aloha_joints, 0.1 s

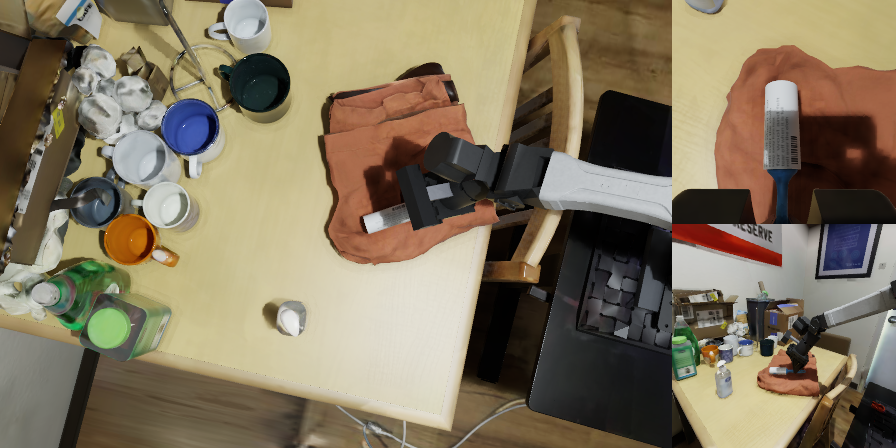R joints -5 116 87 -34 -17 -31, 455 -8 87, 44 27 -86, 51 -86 0, 8. Camera 577 186 1150, 3 -11 -99, -97 -25 0
[-0.080, 2.027, 1.518, -0.601, -0.302, -0.547, 0.11]

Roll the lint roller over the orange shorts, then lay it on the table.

[-0.091, 2.029, 1.519, -0.610, -0.331, -0.574, 0.00]
